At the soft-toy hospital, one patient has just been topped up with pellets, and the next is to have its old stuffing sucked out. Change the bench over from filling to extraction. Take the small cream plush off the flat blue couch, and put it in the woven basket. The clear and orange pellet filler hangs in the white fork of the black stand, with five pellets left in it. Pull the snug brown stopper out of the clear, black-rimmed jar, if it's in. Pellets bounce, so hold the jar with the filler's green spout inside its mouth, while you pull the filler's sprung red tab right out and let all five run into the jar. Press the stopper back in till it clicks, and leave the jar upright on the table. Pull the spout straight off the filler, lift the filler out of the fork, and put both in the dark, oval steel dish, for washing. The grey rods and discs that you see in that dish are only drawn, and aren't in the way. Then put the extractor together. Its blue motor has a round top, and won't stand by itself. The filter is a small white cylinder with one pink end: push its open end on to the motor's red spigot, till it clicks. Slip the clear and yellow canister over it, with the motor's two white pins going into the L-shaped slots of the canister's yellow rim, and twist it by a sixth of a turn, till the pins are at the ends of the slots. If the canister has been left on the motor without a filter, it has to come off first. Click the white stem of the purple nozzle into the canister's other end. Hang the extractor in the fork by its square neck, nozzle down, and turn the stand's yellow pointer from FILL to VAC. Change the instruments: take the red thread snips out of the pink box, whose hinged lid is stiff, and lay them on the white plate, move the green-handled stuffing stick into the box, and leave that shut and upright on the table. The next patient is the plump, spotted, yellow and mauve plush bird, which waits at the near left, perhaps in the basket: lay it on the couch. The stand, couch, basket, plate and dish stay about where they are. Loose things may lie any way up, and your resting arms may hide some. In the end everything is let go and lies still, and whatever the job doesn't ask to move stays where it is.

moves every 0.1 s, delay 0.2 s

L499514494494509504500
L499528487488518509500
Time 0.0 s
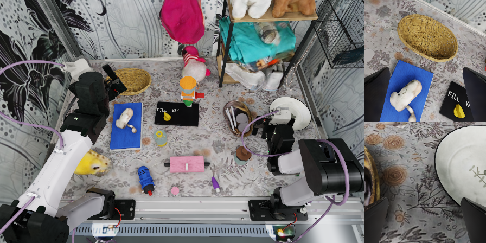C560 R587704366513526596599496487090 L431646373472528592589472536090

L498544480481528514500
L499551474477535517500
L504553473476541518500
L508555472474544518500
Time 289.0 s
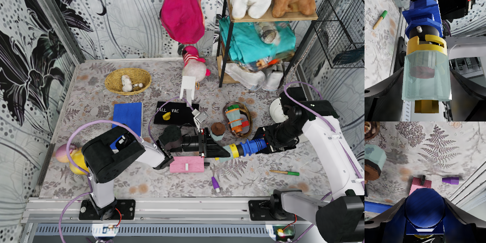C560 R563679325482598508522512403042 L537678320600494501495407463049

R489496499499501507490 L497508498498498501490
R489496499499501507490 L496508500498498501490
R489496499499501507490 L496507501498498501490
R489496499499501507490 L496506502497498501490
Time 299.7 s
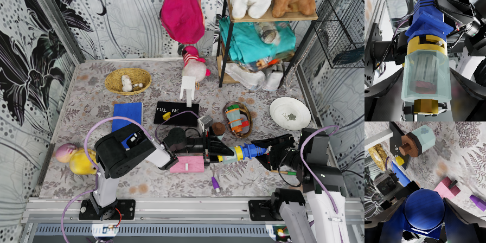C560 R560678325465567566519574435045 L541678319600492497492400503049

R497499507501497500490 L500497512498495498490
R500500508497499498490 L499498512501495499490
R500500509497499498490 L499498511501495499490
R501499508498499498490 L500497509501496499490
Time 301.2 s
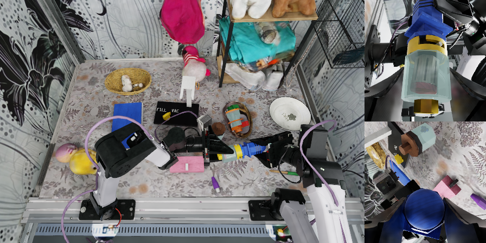C560 R560678326464569563520572433045 L540677320600492499492400504049

R502498504 L501497506500497499490
R501498504 L501497506500497499490
R502498504 L500497506500497499490
R502498504 L500497506501497499490
R502498504 L500497506501497499490
R501498504 L500497506500497499490
R501498504 L500497506500497499490
R502498504 L500497505500497499490
R502498504 L501497505500497499490
R501498504502500498514 L500497505500497499490
R501498504502500498506 L500497506500497499490
R501498504502500498505 L500497506500497499490
R506500505502503497500 L499494502
R510503507501505495500 L498492498502501497490
R511504507501506495500 L498491498503502496490
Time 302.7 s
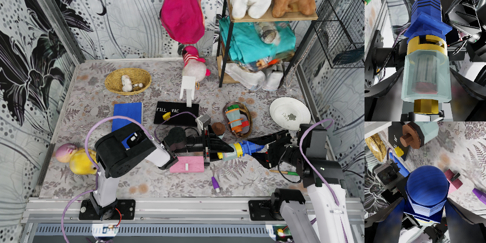C560 R557676325459567562521573435050 L541679322600494503494400505049

R511503507501506495500 L498491498503502496490
R511504507501506495500 L498491498503502496490
R511504507501506495500 L498491497503502496490
R511503507501506495500 L499491497506502497490
R511504507501506495500 L499491496510501497490
R511504507501506495500 L499491496513501498490
R511504507501506495500 L499491496515501498490
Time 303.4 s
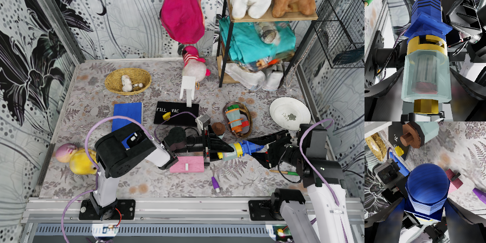C560 R557676325459567562521573435050 L541679322600495503494400503049

R511503507501506495500 L499490497516501499490
R511503507501505495500 L499488496516501499490
R510503507501505496500 L499487495517501499490
R510503507501505496500 L498484495517501498490
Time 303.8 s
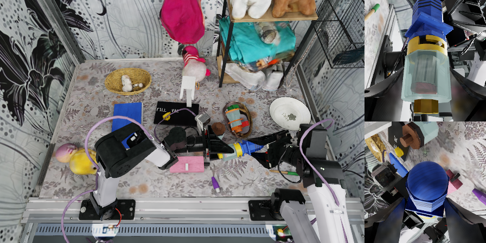C560 R557676326460567562521573434050 L541681323600496504497400492049

R510503507501505496500 L498484495513502497490
R510503506501505496500 L498484495509502497490
R510503507501505496500 L498484495506502497490
R509503507501505496500 L498484495505502497490
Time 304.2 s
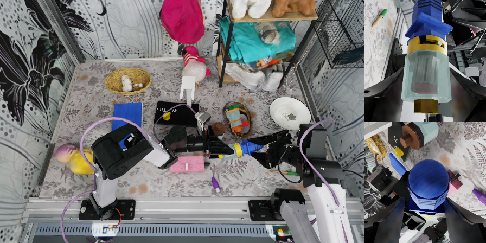C560 R557676326460567562521573434050 L541681323600497505498402482049

R510503507501505496500 L498484495504503496490
R510503507501505496500 L498484495504503496490
R509503506501505496500 L498484494503503496490
R509503506501505496500 L498484495503503496490
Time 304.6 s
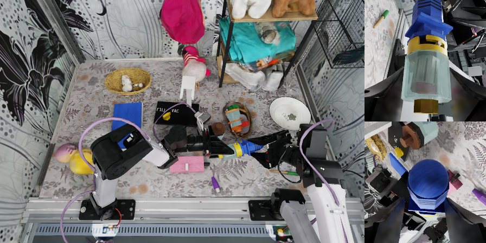C560 R557676326460567562521573434050 L541681323600498505499402480049

R510503507501505496500 L498484495503503496490
R510503507501505496500 L498484495503503496490
R510503506501505496500 L498484494503503496490
R510503507501505496500 L498484494503503496490
R509503506501505496500 L498485494503503496490
R509503506501505496500 L498484495503503496490
R510503507501505496500 L498484495503503496490
R510503507501505496509 L498484495503503496490
R510503507501505496509 L498485494503503496490
R509503506501505496507 L498484494503503496490
R510503506501505496500 L499485495503502496490
R509503506501505496500 L499487496503502496490
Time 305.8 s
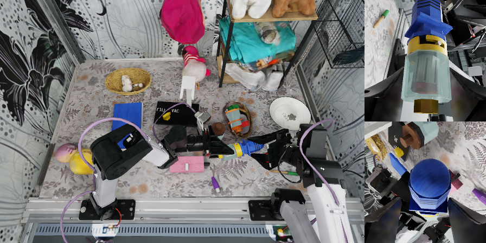C560 R557676326459567562521573434058 L541680323600498505499402480049

R509503506501505496500 L499489496503502497490
R509503506501504496500 L499489496503502497490
R510503506501505496500 L499489496502502497490
R510503506501505496500 L499489496502502497490
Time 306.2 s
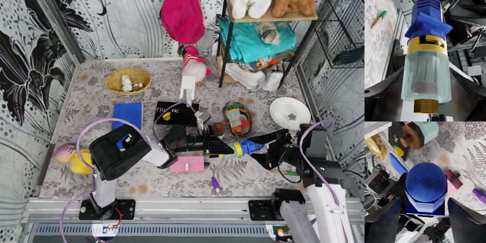C560 R557676326459567562521573434058 L541680323600497505498402479049

R509503506501504496500 L499489496502502497490
R508503506501504496500 L498489496502502497490
R508503506501504496500 L498489496502502497490
R508503506501504496500 L499489496502502497490
R510503506501505496500 L499489496502502497490
R510503506501505496500 L499490496502502497490
R508503505501504496500 L499490496502502497490
R507503505501503496500 L499490495502502497490
R507503504501503496500 L499490495502502497490
R507503504501503497500 L499490495502503497490
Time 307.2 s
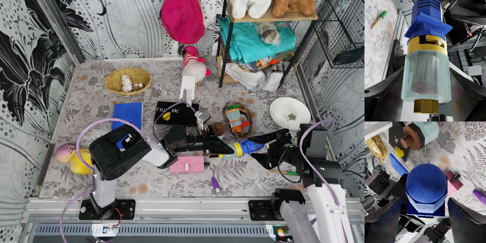C560 R558676326460567562521573435058 L541680323600497505498402479049

R507503504500503497500 L498490495502502497490
R507503504500503497500 L499490496502502497490
R507503504501503497500 L499490496502502497490
R507503504500503497500 L498490495502502497490
R507503504500503496500 L499490495502502497490
R507503504500503497500 L499490495502502497490
R507503504500503497500 L498490495502502497490
R507503504500503497500 L498490495502502497490
R507503504500503497500 L499490495502502497490
R507503504500503497500 L498490495502503497490
R507503504501503496500 L498490495502502497490
R507503504500503496500 L499490495502502497490
R507503504500503497500 L499490496502502497490
R507503504501503497500 L499490496502502497490
R507503504500503497500 L498490495502502497490
R507503504500503497500 L498490496502502497490
R507503504500503497500 L498490495502503497490
R507503504500503497500 L499490495502503497490
R506503504500503497500 L499490495502502497490
R507503504500503497500 L499490496502502497490
R506503503501503497500 L499490496502502497490
R505502503501502497500 L499490496502502497490
R505502503501502497500 L499490496502502497490
R505502503501502497500 L499490496502502497490
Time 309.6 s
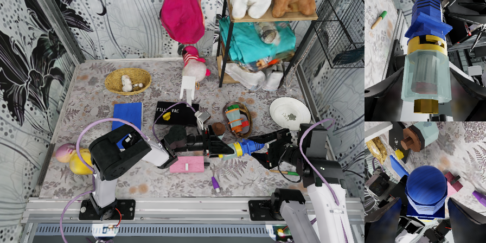C560 R558677326461568563521573434058 L541680323600497505498402479049

R504502502501502498500 L499490496502502497490
R504502502 L499490495502502497490
R504502502 L499490496502502497490
R504502502 L499491497502502497490
R504502502500502498500 L499493497501502497490
R504502502500502498500 L499494497501502498490
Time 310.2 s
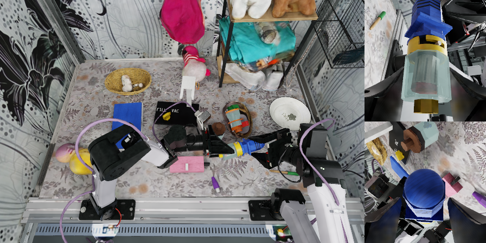C560 R558677326462568563521573435058 L541679323600496505497402479049

R504502502500502498500 L499494497501502498490
R504502502500502498500 L499494497
R504502502 L499494498
R504502502 L499494498
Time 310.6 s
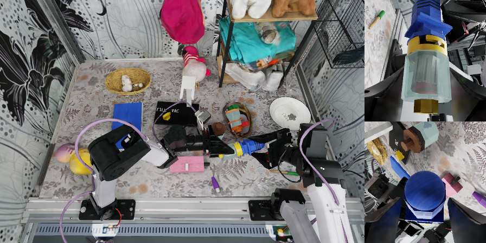C560 R558677326462568563521573434058 L541679322600496504497402478049

R503502502 L499494498
R503501502 L499494498
R502503504498500498500 L499494498
R502504507495499499500 L499494498
R502504507495499499500 L500494498
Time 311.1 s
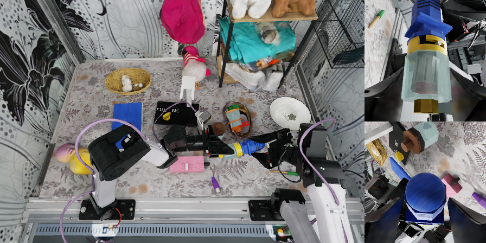C560 R559677327462568563521572434058 L541679322600496503497402478049

R502502506497500498500 L500495499
R502500502 L500497500
R502498501
R502498501
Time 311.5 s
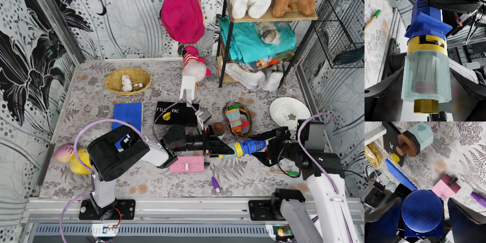C560 R559678328462572558521568430058 L541677322600495502495403477049

R502499501
R502499501
R502499501
R502499501
R502498501
R501499501
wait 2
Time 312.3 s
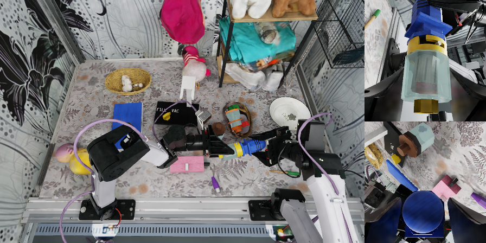C560 R559678328463572559521568430058 L541677322600495502495403477049

hold
hold
R500499500500499500460
R500499500500499500460
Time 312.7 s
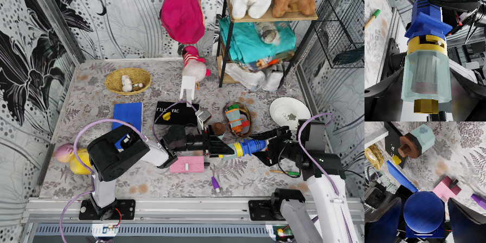C560 R559678329463571560521569430058 L541677322600495502495403478049

R499499500500499500460
R500501499500500500460
R500501499499500500460
R500501499499500500460
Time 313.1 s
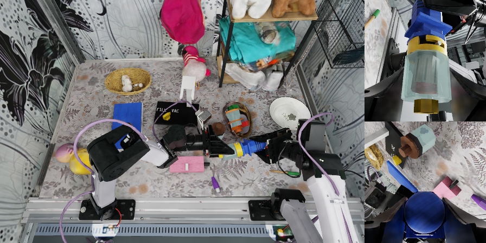C560 R559678329464571560522569431042 L541677322600494502495403477049

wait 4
R499500500501499501490 L500501500499500500490
R499500500502499501490 L500501500497500499490
R500500500504499501490 L500501500496500499490
R500500500505499502490 L500501500496500499490
R499501501506499502490 L500502500495500499490
